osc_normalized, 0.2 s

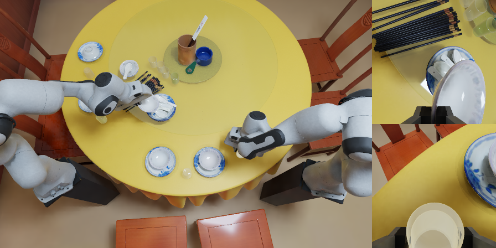R 121 -276 65, -31 8 -95, 39 92 -5, 47. L 323 254 219, 13 -28 -95, 30 -90 30, 4. Camera -225 -5 1264, 39 2 -92, 1 -100 -1

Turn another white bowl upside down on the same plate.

[0.003, 0.011, -0.004, 0.034, 0.096, 0.003, 0.06, -0.038, -0.127, -0.010, -0.011, -0.002, 0.025, 1.00]
